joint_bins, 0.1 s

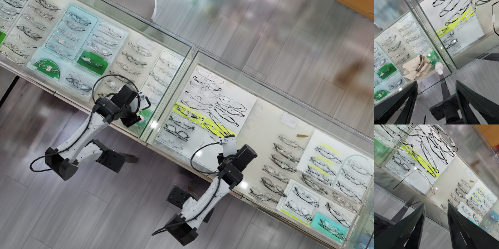R joints -14 72 66 -65 -8 -53, 264 -270 185, 34 7 -94, 62 -76 17, 43. L joints -11 70 65 -71 5 20, 229 167 178, 21 -14 -97, -54 -84 1, 71. Camera 133 -139 1522, 11 6 -99, 48 -88 0

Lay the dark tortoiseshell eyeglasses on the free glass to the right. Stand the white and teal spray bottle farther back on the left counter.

129 129 121 134 128 114 84 126 128 121 134 128 126 182
